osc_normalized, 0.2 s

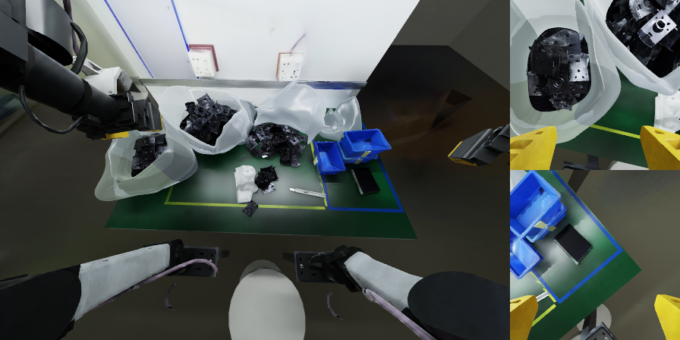R 181 -434 301, 37 -28 -89, -63 -77 -2, 94. L 280 286 287, 39 8 -92, 25 -97 2, 67. Camera 43 -1 536, 48 3 -88, 4 -100 -1

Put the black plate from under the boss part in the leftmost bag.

[0.000, 0.000, 0.000, 0.000, 0.000, 0.000, -1.00, -0.001, 0.000, -0.004, 0.005, 0.000, 0.006, -0.42]
